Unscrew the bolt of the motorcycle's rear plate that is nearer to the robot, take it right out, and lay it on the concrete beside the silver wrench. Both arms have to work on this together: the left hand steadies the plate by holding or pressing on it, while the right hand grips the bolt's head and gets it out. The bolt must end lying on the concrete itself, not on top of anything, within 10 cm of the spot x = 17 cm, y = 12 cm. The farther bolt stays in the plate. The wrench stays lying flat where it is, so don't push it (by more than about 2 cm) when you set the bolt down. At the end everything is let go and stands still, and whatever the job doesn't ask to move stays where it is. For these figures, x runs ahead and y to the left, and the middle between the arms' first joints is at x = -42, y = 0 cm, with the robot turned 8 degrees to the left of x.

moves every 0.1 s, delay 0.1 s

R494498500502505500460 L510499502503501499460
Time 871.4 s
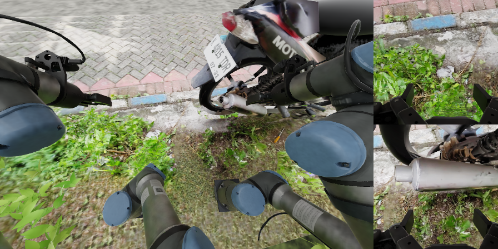C561 R577595326496589546600501506088 L410593318496588547600502505087

R487495500504510500460 L520498504506503497460
R475490501507519500460 L539496508512505495460
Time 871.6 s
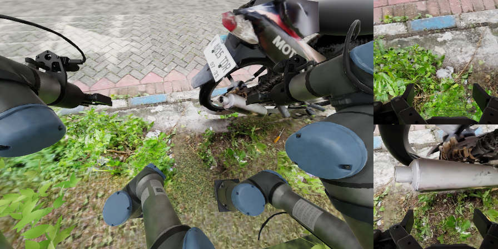C561 R575594326499588548600501501072 L413593319498586550600500504070

R468487502508525500460 L549494510515506493460
R458482505511531501460 L564492513518508492460
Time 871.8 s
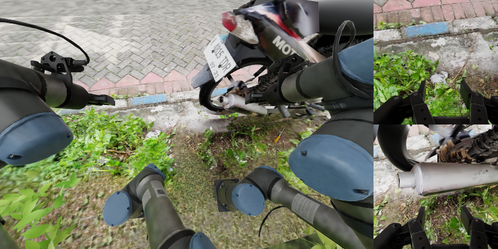C561 R568591327509585552598501481041 L424591322505580560600495499037

R456480507512532501468 L571491515520509491460
R468485506509522500481 L549495510513506494471
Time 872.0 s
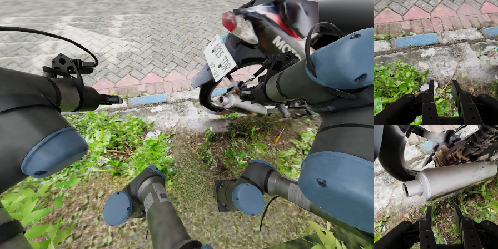C561 R562589327517582555594503466019 L434590324511573567599491494014

R467485509508523500500 L549495510513505494486
R464484512509527500500 L556493512515506494495
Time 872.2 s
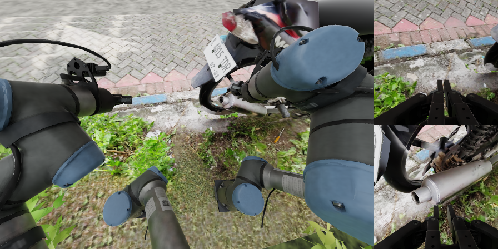C561 R557586329524579556589504456016 L441589325514569571599489491000

R453478520513535501500 L578491517521509491500
R456479523513535500500 L577490517521510490500
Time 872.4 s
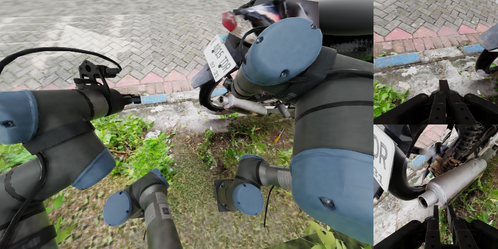C561 R547582333539574555574510433016 L458587329524554581597484481000

R460480529512535500500 L576492517521510490500
R462482532512535500500 L576492517521509490500
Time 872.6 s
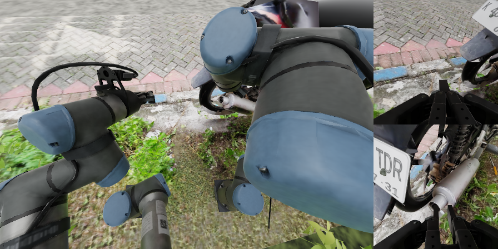C561 R541579336548571552561514422016 L469585332531544584595482475000

R469484539512535500500 L576492518520509491500
R473485543513535500500 L576492520520509491500
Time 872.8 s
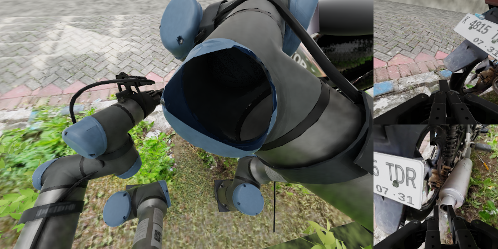C561 R535576343559567545543521412016 L483584335538530588592481467000

R480488548513535500500 L575493522520509491500
R484490549513535501500 L574493522520509490500
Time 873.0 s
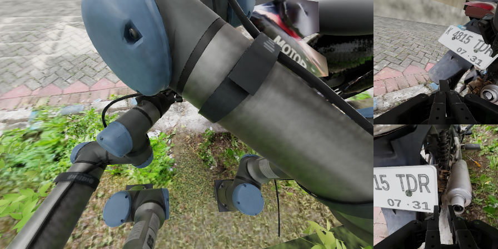C561 R530573352568564536523529407016 L496582339544517588589480459000

R491494546511531501500 L564492523518508491500
R494497541509528501500 L556493522516507493500
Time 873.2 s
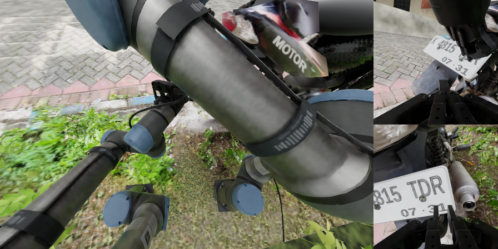C561 R528571360574562526502536407016 L509581343550503587585481452000

R497500529507520500500 L538495520512505495500
R498501521505515500500 L526496517508504496500
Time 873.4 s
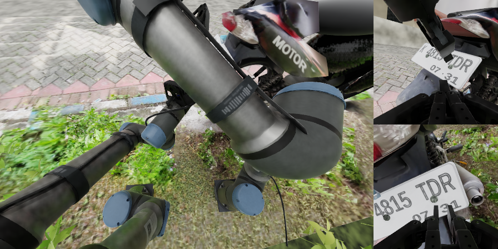C561 R527571367577561517488540409016 L518580347553493585583482447000

R500501510502507500500 L510498510504502498500
R500501505501503500500 L505499504
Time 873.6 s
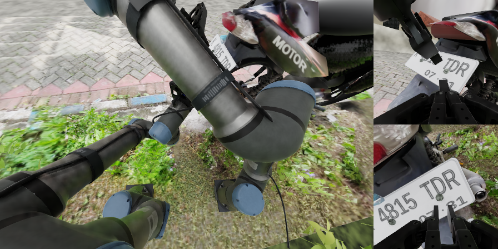C561 R527571369578561514483542411016 L520579350554490584582482445000

hold
hold
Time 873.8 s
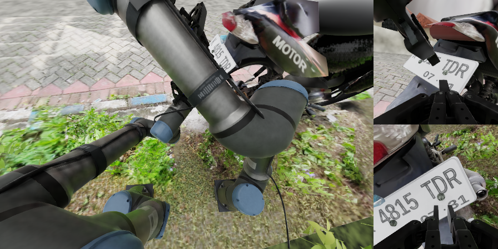C561 R528572369579560514483542411016 L520579350554490584582483445000

hold
hold
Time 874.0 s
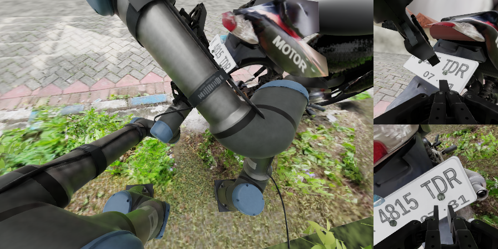C561 R527572369579560514483542411016 L520579350554490584582483445000

R505502500 L508500507
R510505500 L514500514
R517509501 L522502523
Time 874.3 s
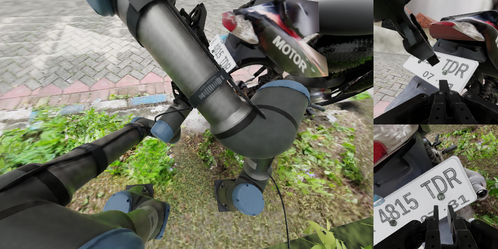C561 R529572369578560514483542411016 L522579352554490583582483445000

R520510502 L525503525
R518510502 L525505522
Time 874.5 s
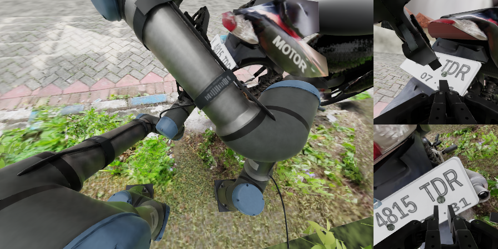C561 R532574370578560514483542411016 L527580357554490583582483445000

R515509502 L521506516
R509506502 L514507509
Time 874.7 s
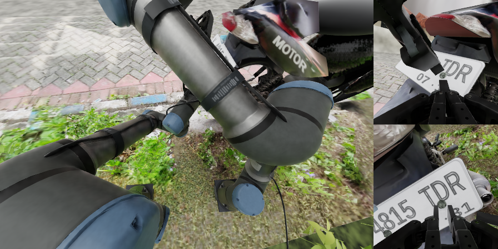C561 R535576370578560514483542411016 L531581360554490584582483445000

R507504501 L510505505
R503502500 L504502501
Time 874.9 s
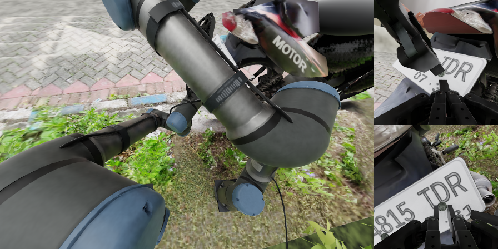C561 R536577370578560514483542411016 L533582361554490584582483445000

R503501500
hold
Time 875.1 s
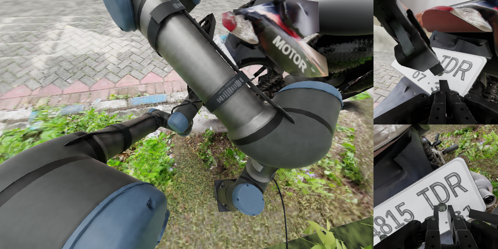C561 R536577370578560514483542411016 L533582361554490584582483445000

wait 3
L501500500
L502501501
L503502501
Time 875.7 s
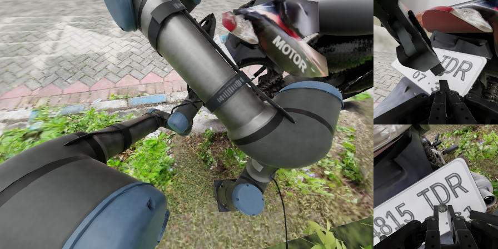C561 R537577370578560514483542411016 L534582361554490584582483445000

L502502501
L502502500
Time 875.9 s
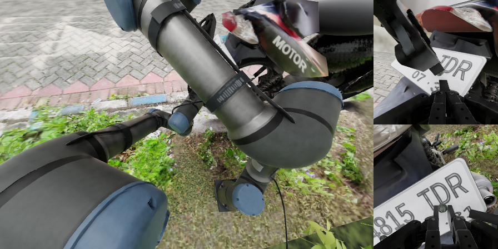C561 R537577370578560514483542411016 L534582361554490584582483445000

hold
L501501501
hold
L501501501
L501502501
L501502501
hold
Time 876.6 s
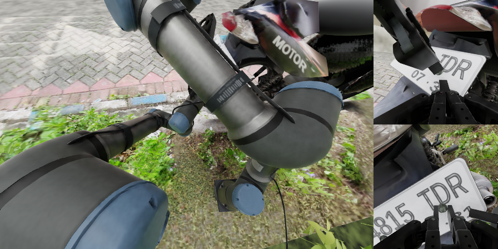C561 R537577370578560514483542411016 L534583361554490584582483445000

hold
L501501501
hold
L501501500
L501500500
L501501500
L501501501
hold
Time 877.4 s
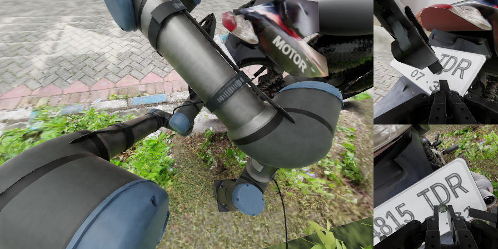C561 R537577370578560514483542411016 L535583361554489584582483445000

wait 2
L501501500
R500501501
R500502501
R501502502
R501503501
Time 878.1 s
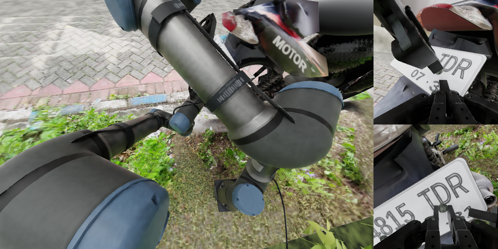C561 R537577370578561514483542411016 L535583361554489584582483445000

R502502501
R502503500
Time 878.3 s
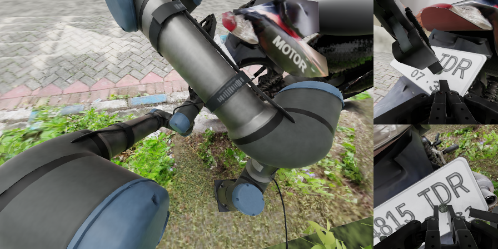C561 R537578371578560514483542411016 L535583361554489584582483445000

R502502500
R502502500
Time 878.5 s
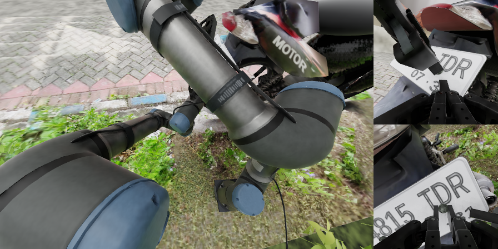C561 R537578371578560514483542411016 L535583361554489584582483445000

R501501500
R502502500
